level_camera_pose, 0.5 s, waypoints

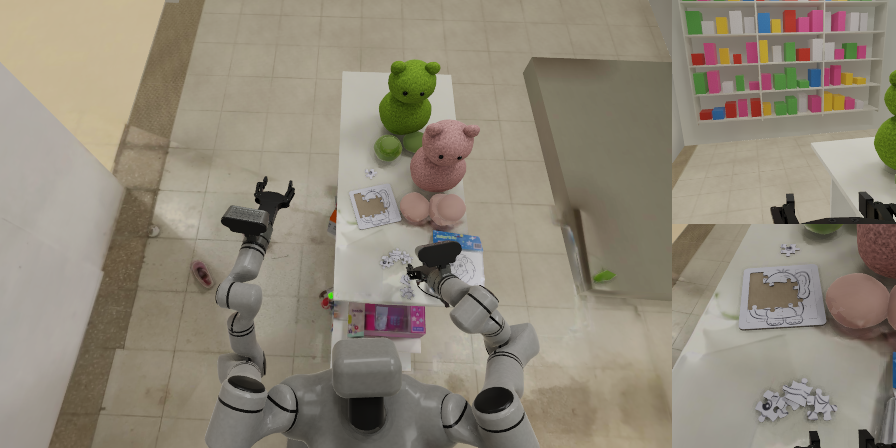R 224 1042 330, -15 85 51, 97 3 23, 37. L -152 909 512, 17 26 95, 98 2 -18, 62. Camera 1119, 0 92 40, 100 0 0
R556760332485585551597503523037 L462727378517526595598502482062

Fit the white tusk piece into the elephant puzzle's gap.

R555763329485587546597504523038
